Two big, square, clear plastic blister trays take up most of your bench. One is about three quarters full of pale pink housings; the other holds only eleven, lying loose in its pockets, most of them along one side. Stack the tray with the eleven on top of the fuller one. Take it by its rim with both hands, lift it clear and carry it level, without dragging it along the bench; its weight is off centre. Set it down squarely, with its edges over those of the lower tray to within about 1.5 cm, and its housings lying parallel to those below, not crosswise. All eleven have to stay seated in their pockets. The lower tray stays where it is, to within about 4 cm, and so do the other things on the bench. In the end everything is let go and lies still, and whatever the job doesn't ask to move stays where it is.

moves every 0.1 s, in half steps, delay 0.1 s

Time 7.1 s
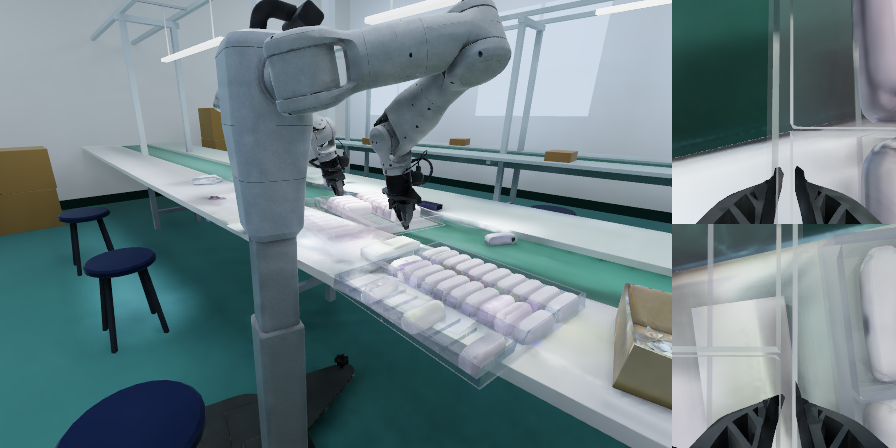C518 R551577479520597511548500412012e557470408 L507577560528595516550500413012e417485558

R564498377500496500490e481464385 L556502371501500502490
R563498376e470468388 L554502369e681438518
R566496376499496498490 L554500369501502502490e690450495
R564498377 L553500371504502502490
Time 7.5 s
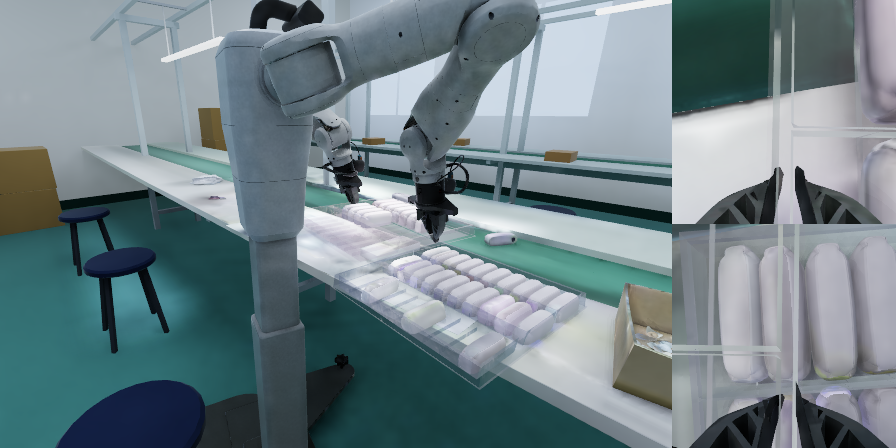C518 R565578454519597512552500414012e553465383 L519577534528595516553499415012e447474564

R565498374499498498490 L553502368504502502490
R565498374 L551504364501500502490
R568496375499500498490 L551504364e652498415
R569496377500498500490e429542408 L551504364500500500490e641498401
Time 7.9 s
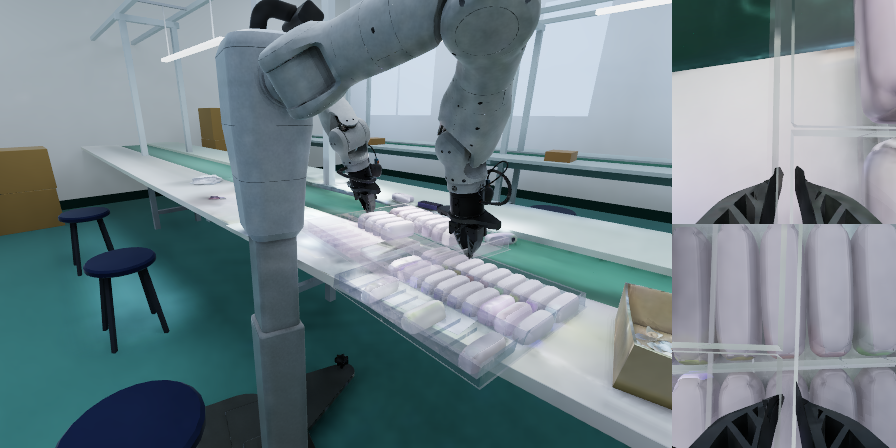C518 R578578428519597512555500417012e542467361 L529577507527595518555500416012e481473555

R570498378e431548423 L556502368502500499490
R570500378501500497490 L555504367500498500490
R566508386 L548514374500496500490
R562516395501500497490 L544522383
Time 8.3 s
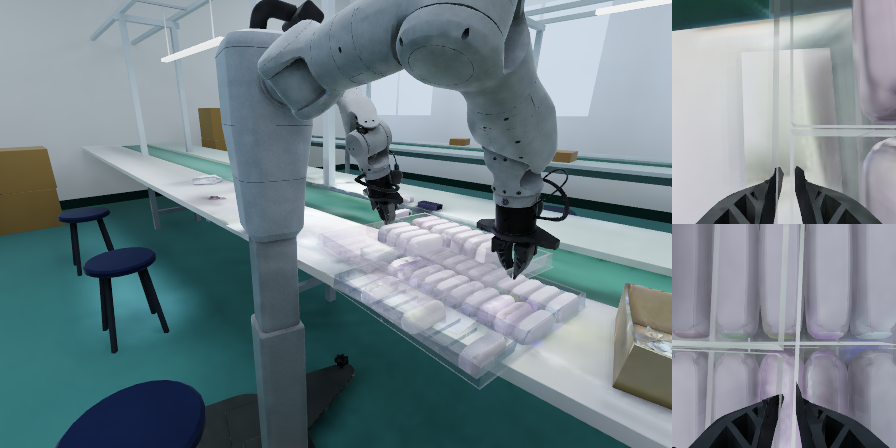C518 R591578404518598513558500418012e530475347 L540578481527595519556500417012e503475535

R549518419 L532524408
R536518439 L524524431498498501490
R523512466 L514516459
R512506482e512482511 L507508481
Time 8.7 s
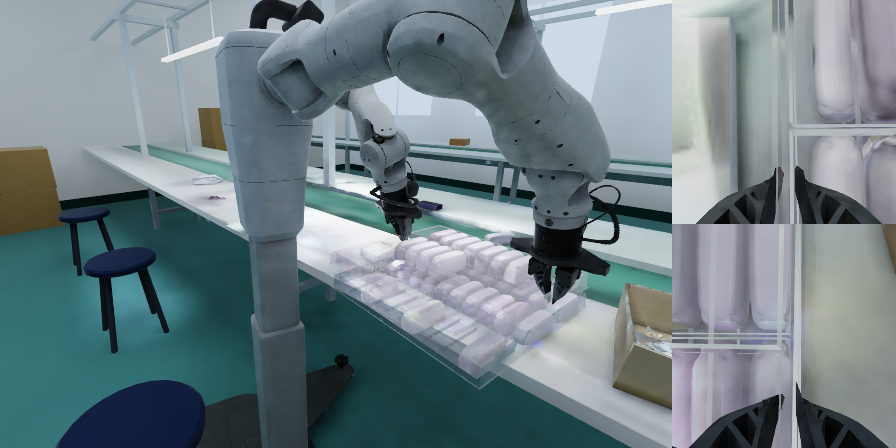C518 R599582388519597513558500418012e528477345 L547582465526595519558500418012e512480519

R505502497e510484508 L503504493
R505498497 L502502496
R504498499
R503496501
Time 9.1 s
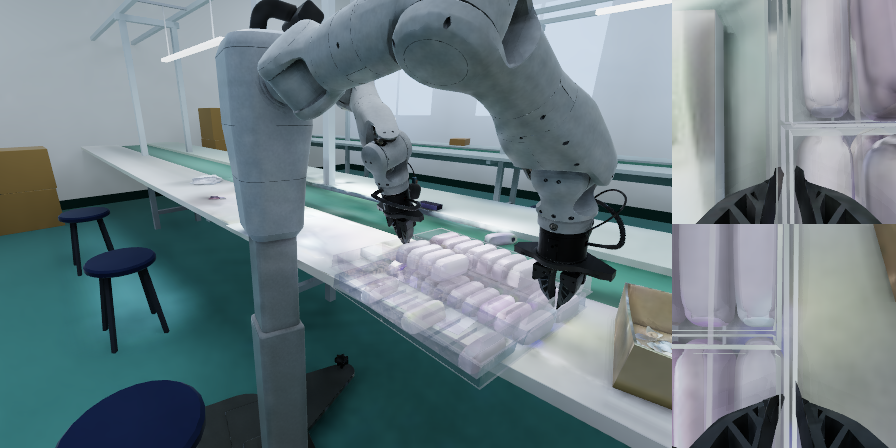C518 R600583387518597513558500418012e529475347 L547583463526595519557500418012e513480517

R503496501
R504498502
hold
hold
hold
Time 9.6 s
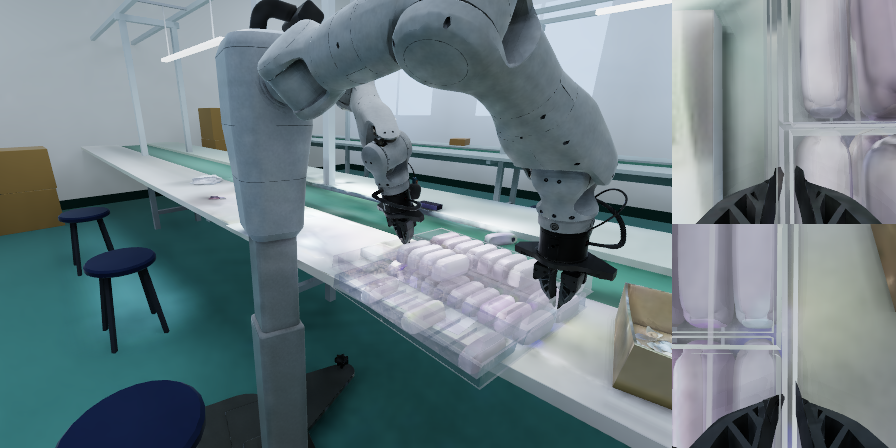C518 R600583387519597513558500418012e530475347 L547583463526595519558500418012e513480517

hold
R501500502 L499500503
R501502504 L501502504
R502502506 L501502504
R502502506 L501502504
R503502505500498500490 L501502504
R503502505e513484513 L501504504
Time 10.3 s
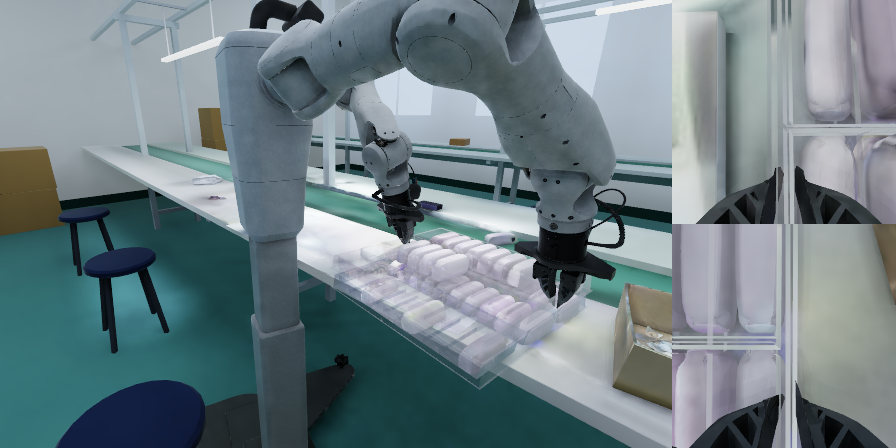C518 R600583388519597513558500418012e531474348 L547583464526595519558500419012e513481517

R502502506e514484514 L501504504500498500490
R501502504 L499502503
R501504502 L501504502
R499508498 L500506500
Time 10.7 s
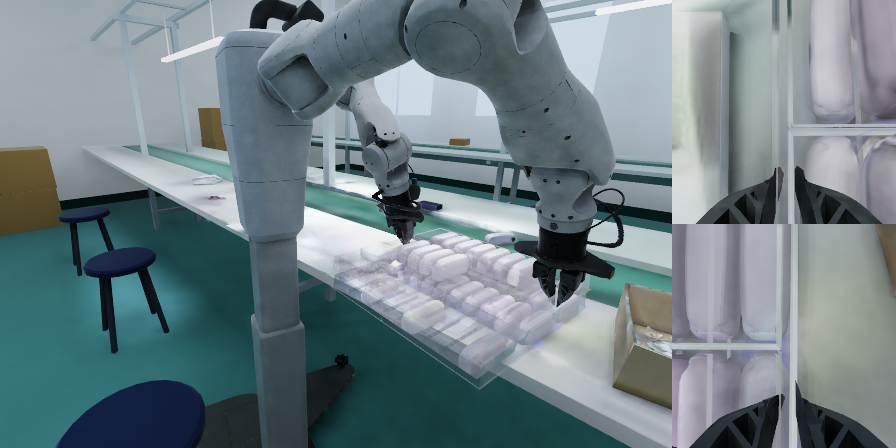C518 R601584389519597513559500419012e533472350 L547584465526595519559500419012e513481517

R499508498 L500506500
R499506498 L500506500
R499506498 L503506501
R500506500 L503506501
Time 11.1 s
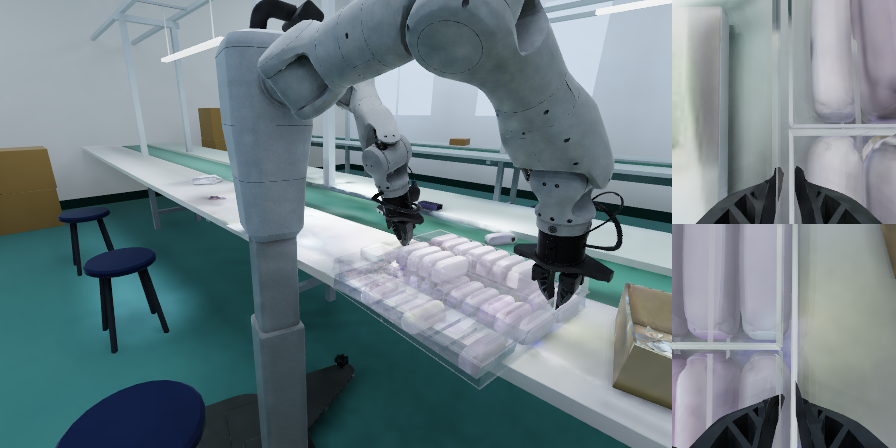C518 R601585389519597513558500419012e533472350 L547585465526595519559500419012e513481517

R500508500 L500506500
R499508498 L500506500
R497508499 L500508500
R496508498 L500508500
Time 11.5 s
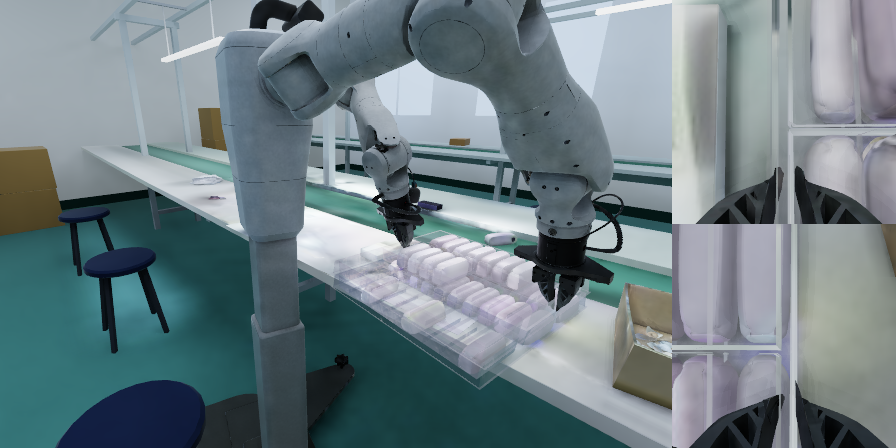C518 R601586389519597514558500419012e534472351 L548586465526595519559500419012e514481516

R500500500 L500500500
R500500500 L500500500
L500500500
hold
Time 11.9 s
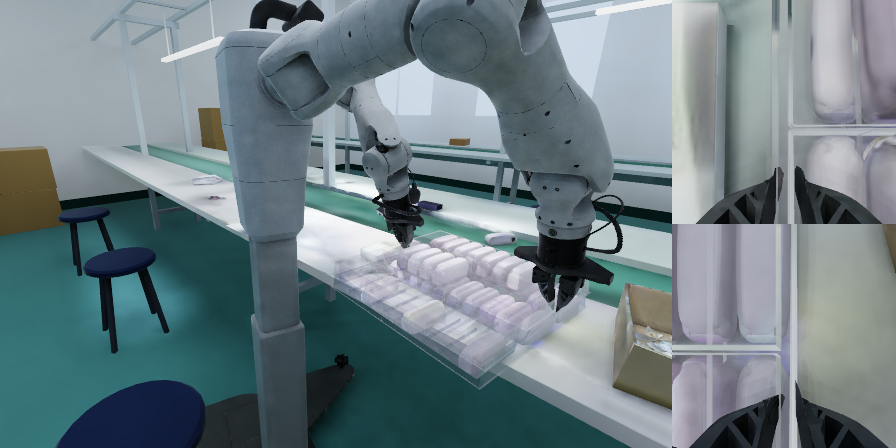C518 R601586389519597513558500419012e535472351 L548586465526595519559500419012e514481516

hold
R499502498500500500514 L498500501500500500514
R499502498500500500514 L498500501500500500513
R499502498500500500510 L500500500500500500510
hold
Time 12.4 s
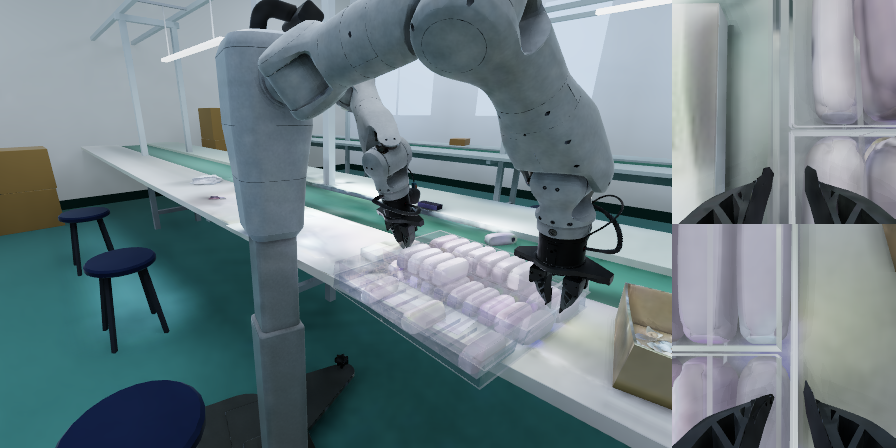C518 R602586390519597514558500419023e535472351 L548586465526595520559500420023e514480516

hold
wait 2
R500486500500500500506 L499486498500500500505
R500472500500500500506 L499472498500500500505
R502442503502500499506 L501444502500500500507
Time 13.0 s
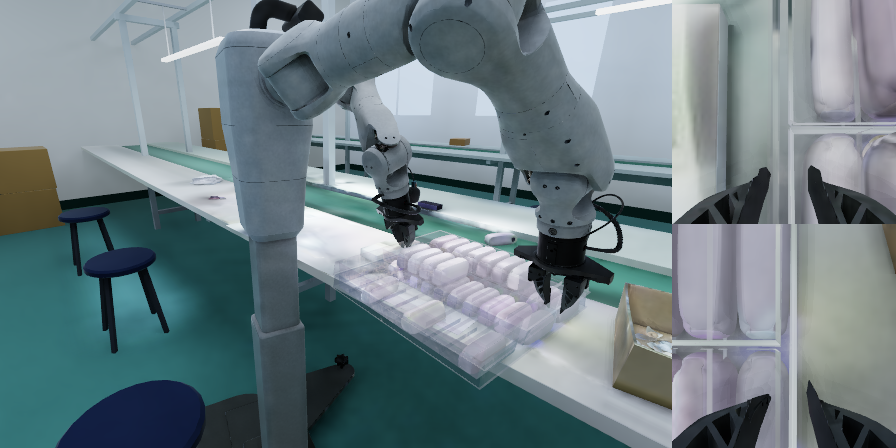C518 R601586389519597513559500419026e534472351 L547586465526595519559500419026e514480516

R502422503 L502424503e488474529
R507422507502500496506 L506424501499500498506e487478528
R508432509502500496505 L503438498
R504456507e495466503 L503460501
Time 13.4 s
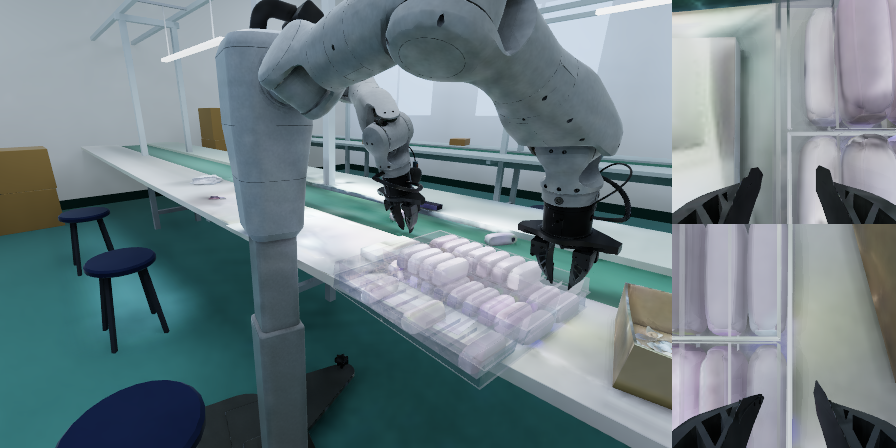C518 R601572389519597513559499419034e527472345 L547571465525595519559500419035e512474520

R506474506e507448514 L503476501
R503488493 L499492503
hold
hold
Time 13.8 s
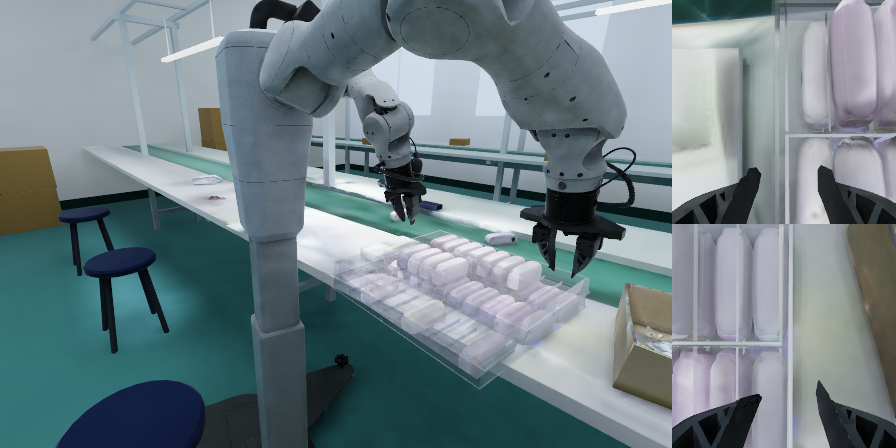C518 R601567389519597513559500419036e527467346 L548567464526595519559500419036e511472521

hold
hold
hold
hold
hold
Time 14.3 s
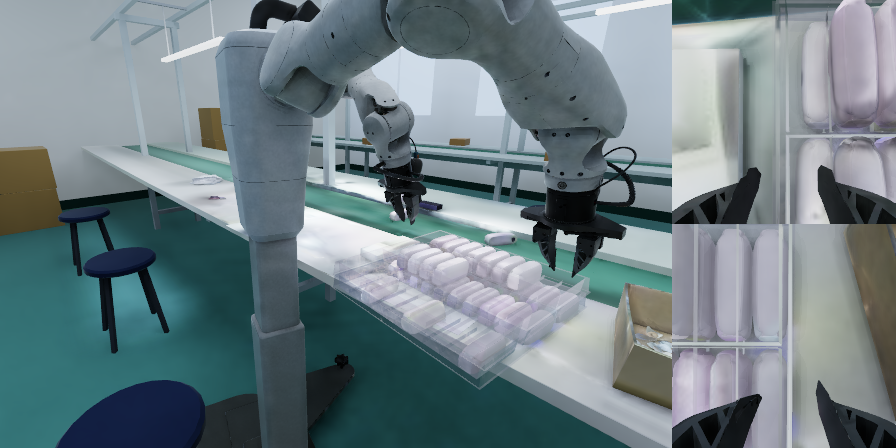C518 R601567389519597513559499419036e527467346 L548567465526595519559500419036e511472521

hold
hold
hold
hold
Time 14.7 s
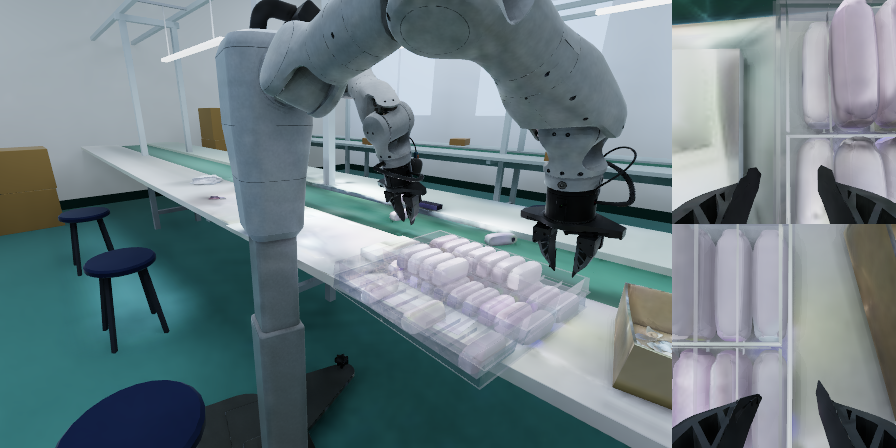C518 R601567389519597513559499419036e527467346 L547567465526595519559500419036e511472521

hold
hold
hold
hold
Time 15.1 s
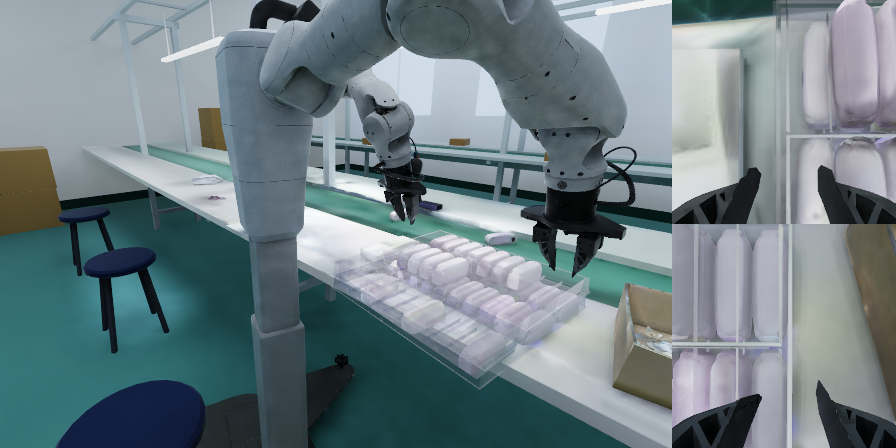C518 R601567389519597513559499419036e527467346 L547567465526595519559500419036e511472521

hold
hold
hold
hold
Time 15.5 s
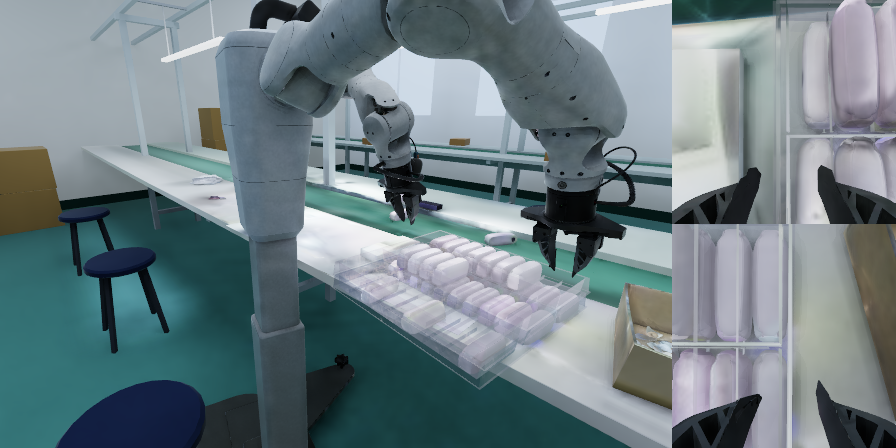C518 R601567389519597513559499419036e527467346 L547567465526595519559500419036e511472521

done
